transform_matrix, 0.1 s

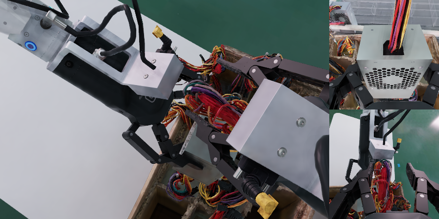R 416 45 611, 19 82 -54, 92 5 38, 55. L 434 30 417, 18 -84 -50, -98 -21 -1, 84. Camera 255 -17 999, 28 21 -94, 59 -80 0
right matrix: -0.340 0.922 0.186 0.416 0.573 0.046 0.819 0.045 0.746 0.384 -0.544 0.611; gripper: 0.055
left matrix: 0.094 -0.978 0.184 0.434 -0.493 -0.207 -0.845 0.030 0.865 -0.012 -0.502 0.417; gripper: 0.084

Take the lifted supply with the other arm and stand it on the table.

right matrix: -0.333 0.926 0.181 0.415 0.585 0.052 0.809 0.041 0.740 0.375 -0.559 0.603; gripper: 0.056
left matrix: 0.089 -0.977 0.192 0.437 -0.485 -0.211 -0.849 0.031 0.870 -0.017 -0.493 0.423; gripper: 0.042
